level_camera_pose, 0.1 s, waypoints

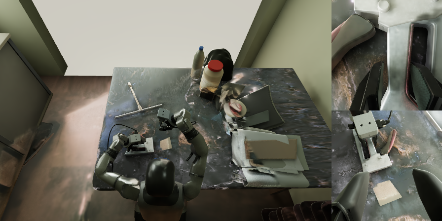R -5 850 486, -67 74 10, 16 1 99, 49. L -147 1066 453, 55 83 7, 16 -3 -99, 28. Camera 1080, 2 82 57, 100 -3 0
R499713372433574510516501599049 L463766363555583507516497401028

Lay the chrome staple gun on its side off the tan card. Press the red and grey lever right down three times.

L460760364556582510517501401028
